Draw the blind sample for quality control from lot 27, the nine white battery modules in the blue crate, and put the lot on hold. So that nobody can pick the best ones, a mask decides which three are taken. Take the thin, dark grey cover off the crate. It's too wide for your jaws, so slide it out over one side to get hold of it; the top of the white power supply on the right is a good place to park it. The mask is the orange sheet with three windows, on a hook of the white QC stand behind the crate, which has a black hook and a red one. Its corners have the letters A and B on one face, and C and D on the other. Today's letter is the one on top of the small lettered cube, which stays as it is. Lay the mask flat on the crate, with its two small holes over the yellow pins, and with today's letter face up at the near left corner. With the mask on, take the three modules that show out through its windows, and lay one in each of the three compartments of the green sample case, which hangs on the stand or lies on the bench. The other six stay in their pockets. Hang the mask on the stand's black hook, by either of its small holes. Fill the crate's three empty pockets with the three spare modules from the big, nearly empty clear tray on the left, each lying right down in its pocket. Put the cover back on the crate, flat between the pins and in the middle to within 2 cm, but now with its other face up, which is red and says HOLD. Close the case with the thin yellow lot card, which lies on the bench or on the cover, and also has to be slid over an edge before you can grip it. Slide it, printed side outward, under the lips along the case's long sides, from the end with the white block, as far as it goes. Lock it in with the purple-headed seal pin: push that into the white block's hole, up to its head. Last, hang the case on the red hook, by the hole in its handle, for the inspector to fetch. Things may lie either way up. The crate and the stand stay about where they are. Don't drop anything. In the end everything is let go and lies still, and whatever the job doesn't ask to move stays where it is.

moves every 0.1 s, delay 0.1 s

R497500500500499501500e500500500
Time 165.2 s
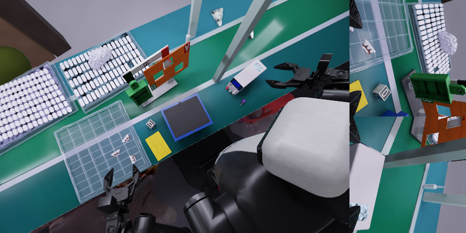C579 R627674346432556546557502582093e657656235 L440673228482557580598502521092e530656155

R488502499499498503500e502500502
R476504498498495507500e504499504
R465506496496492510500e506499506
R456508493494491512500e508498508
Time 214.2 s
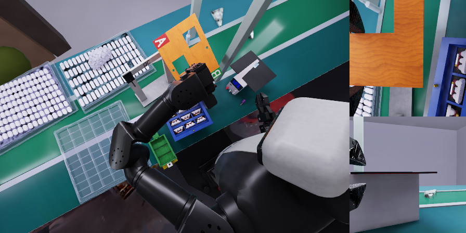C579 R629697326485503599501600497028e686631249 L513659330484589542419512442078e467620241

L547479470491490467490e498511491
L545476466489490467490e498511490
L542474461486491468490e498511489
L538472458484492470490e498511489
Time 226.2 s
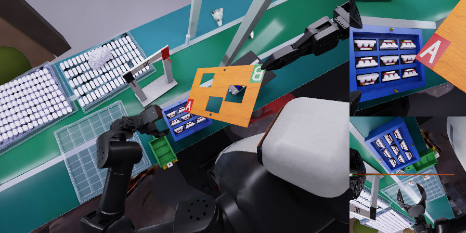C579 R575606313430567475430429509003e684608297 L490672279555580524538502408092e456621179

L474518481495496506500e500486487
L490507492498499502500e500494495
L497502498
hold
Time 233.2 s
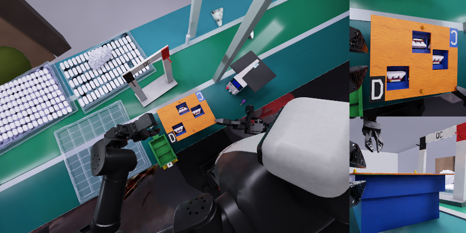C579 R560703285401500516500600500019e672644236 L480678272548585522543499410019e456616173

R507500498
R507500499
R506500500
R505500500
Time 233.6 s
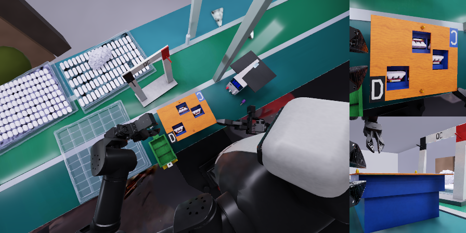C579 R563703284401500516500600500019e674642236 L480678272548585522543499410019e456616173

R505500500
R505500499
R506500499
R506500499
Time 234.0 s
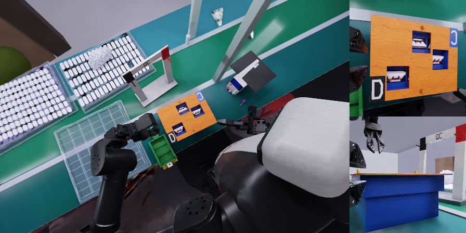C579 R564703284401500516500600500019e674642236 L480678272548585522543499410019e456616173

R506500500
R505500500
R505500499
R506500499
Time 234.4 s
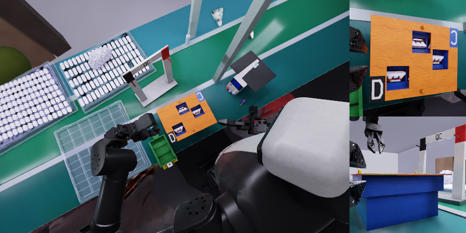C579 R566703284401500516500600500019e675641236 L480678272548585522543499410019e456616173

R506500499
R504501500
R502501500
hold
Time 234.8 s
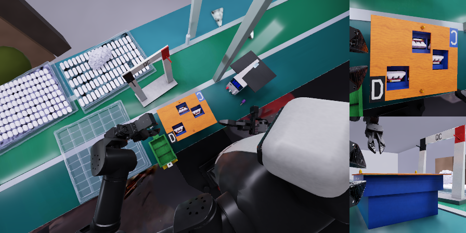C579 R567703283401501516501600500019e675640236 L480678272548585522543499410019e456616173

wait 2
L501500502e500500501
L506500507501498498500e500502503
L514500516503496496500e500506505
L522499523504494494500e500509509
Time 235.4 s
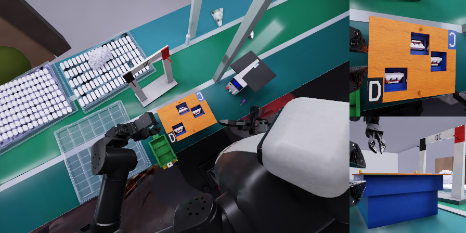C579 R567703283401500516500600500019e675640236 L481678274548584524545500411019e456617174

L529498528505494492500e499511513
L533499531505493491500e499511517
L538500532504493491500e499512521
L542500532502493492500e498511526
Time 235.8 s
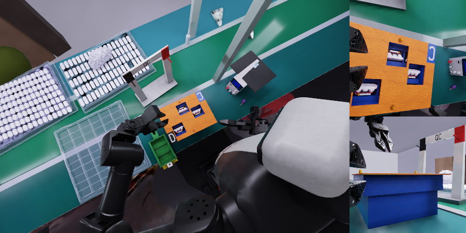C579 R567703283401500516500600500019e676640236 L492678286554576535555500416019e456620179

L546502529500494494500e497509531
L547505523498495496500e497507534
L548509516497497499500e498504536
L545513508495499502500e498500538
